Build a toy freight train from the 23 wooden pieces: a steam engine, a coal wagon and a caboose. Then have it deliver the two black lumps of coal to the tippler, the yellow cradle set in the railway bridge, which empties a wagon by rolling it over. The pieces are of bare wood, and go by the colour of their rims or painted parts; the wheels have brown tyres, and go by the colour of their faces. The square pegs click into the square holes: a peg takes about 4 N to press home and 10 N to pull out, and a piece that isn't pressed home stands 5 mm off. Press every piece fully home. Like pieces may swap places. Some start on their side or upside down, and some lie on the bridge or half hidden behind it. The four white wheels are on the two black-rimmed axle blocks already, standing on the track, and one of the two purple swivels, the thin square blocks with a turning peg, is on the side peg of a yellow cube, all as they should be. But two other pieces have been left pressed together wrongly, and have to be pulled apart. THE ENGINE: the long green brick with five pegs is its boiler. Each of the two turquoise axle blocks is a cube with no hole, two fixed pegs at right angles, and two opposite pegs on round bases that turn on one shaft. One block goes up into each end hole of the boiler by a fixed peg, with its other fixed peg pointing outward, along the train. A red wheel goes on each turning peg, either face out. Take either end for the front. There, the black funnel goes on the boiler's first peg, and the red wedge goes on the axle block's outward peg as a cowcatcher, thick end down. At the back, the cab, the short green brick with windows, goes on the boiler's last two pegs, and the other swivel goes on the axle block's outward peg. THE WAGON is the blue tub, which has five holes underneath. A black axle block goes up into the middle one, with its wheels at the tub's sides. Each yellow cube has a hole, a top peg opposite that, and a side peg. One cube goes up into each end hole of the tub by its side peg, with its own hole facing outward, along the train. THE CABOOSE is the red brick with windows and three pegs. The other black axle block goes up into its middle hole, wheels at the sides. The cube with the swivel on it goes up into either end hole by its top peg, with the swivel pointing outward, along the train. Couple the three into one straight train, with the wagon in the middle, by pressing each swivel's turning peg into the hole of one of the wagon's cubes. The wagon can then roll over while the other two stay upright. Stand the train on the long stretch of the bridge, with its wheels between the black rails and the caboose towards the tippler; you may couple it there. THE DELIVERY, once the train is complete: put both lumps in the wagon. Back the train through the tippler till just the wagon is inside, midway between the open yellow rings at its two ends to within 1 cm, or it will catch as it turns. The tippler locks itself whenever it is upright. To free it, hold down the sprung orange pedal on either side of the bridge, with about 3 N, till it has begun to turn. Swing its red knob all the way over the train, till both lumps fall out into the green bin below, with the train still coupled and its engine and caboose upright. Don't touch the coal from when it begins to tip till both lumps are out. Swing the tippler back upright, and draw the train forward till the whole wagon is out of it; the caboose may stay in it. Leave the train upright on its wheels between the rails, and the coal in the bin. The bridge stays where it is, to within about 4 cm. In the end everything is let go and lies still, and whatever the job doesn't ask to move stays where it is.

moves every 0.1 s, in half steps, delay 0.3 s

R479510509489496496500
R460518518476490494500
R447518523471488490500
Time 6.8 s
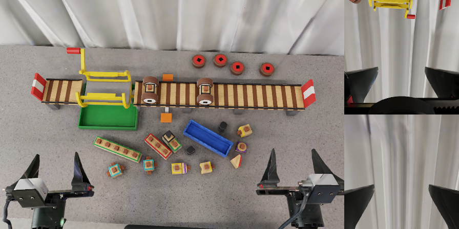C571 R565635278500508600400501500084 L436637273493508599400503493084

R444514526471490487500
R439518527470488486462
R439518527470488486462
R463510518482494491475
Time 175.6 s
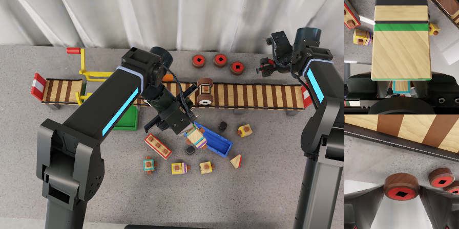C571 R582698366483588544404495472052 L510666299557575466575470559031

R456448453485514520490
R455450446483514520490
R470464467489510515490
R470464467489510515490
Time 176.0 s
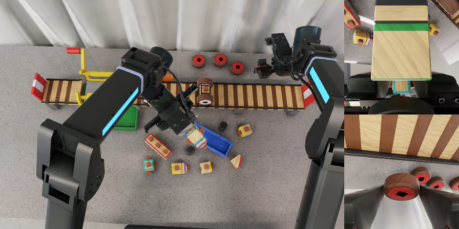C571 R575691357477590536403483480052 L510666299557575466575470559031

R464460457486512517490
R455448449484512521490
R467460470492508515490
R469466466490510513490
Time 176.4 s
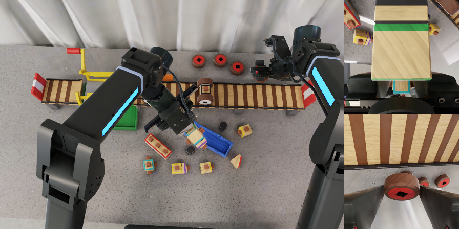C571 R569685349471591529404473490052 L510666299557575466575470559031

R466464456484512516490
R455450449483514520490
R451450447482514523490
R450458443481516524490
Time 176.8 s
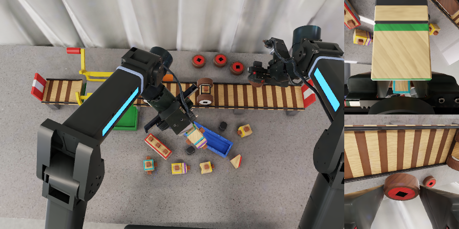C571 R564680343465590525406465497052 L510666299557575466575470559031

R455466446481514521490
R452468446483514520490
R450468443481516521490
R455472449483514520490
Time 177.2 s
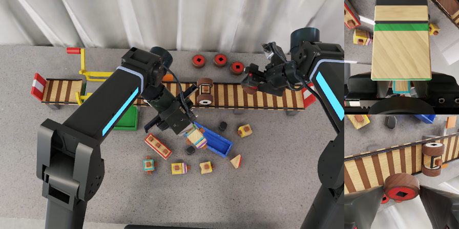C571 R555672332455588517413453511052 L510666299557575466575470559031

R456472451484514521490
R454472445482516523490
R455472452484514521490
R454470455485514520490
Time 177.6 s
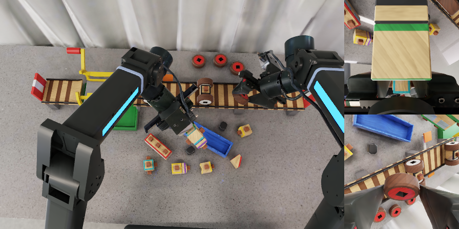C571 R546668322446584511420445525052 L510666299557575466575470559031

R453470450483516520490
R459472456484514518490
R461476462488512517490
R469480466489510515490
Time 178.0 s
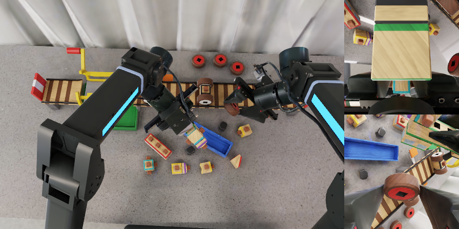C571 R538664311438578507430440539052 L510666299557575466575470559031

R470480470492508512490
R476482478495506509490
R480486483496504508490
R483490486498504507490
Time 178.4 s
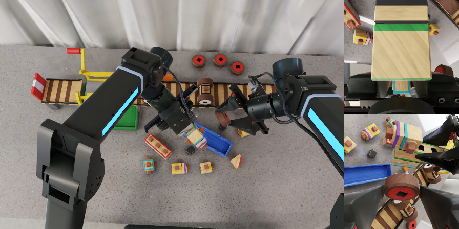C571 R531661304431572505439438549052 L510666299557575466575470559031

R486492486
R487490487500502503490
R487490490500502503490
R487492490498502504490
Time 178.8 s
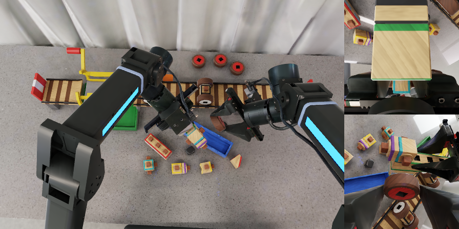C571 R528661300429570504442438553052 L510666299557575466575470559031

R488492489
R494492492
R496492498
R497492500
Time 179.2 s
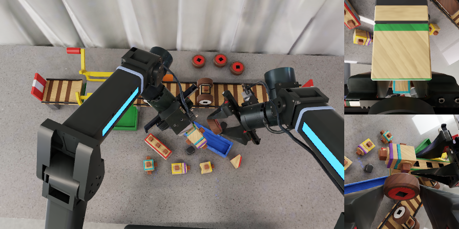C571 R525661298428569504444438555052 L510666299557575466575470559031

R499492498
R499492498
R499492498
R500494500
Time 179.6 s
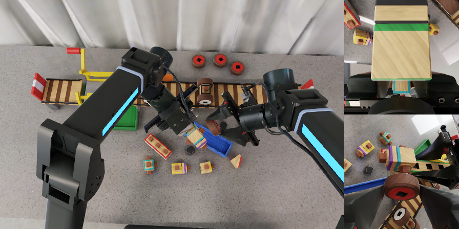C571 R525660298428569504444438555052 L510666299557575466575470559031

hold
hold
hold
R494502499514500507490
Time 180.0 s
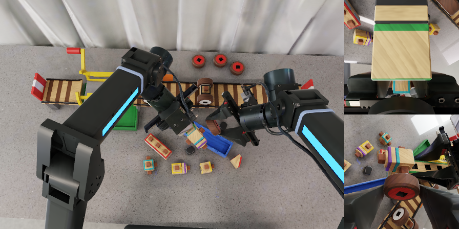C571 R525660298427568504444437555052 L510666299557575466575470559031

R490504498527500511490
R487504500523500509490
R484500503514500504490
R486502499
R489502496
R492504499
